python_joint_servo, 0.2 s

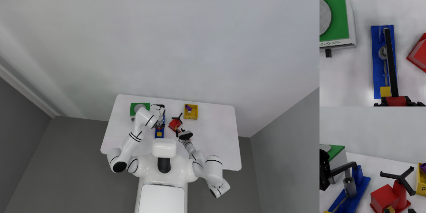R joints -19 114 -134 -118 -15 40 26, 348 -113 127, 78 24 -58, 29 -96 0, 35. L joints -134 -96 49 -75 -18 -37 -19, 350 49 163, 9 -1 -100, -1 -100 0, 32. Camera -170 18 1379, 51 3 -86, 6 -100 0
right.servo_j([-0.338, 1.983, -2.330, -2.059, -0.268, 0.706, 0.456])
right.gripper.move(0.035)
left.servo_j([-2.342, -1.680, 0.855, -1.302, -0.319, -0.648, -0.338])
left.gripper.move(0.032)

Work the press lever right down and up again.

right.gripper.move(0.036)
left.servo_j([-2.418, -1.606, 0.893, -1.299, -0.296, -0.689, -0.359])
left.gripper.move(0.027)
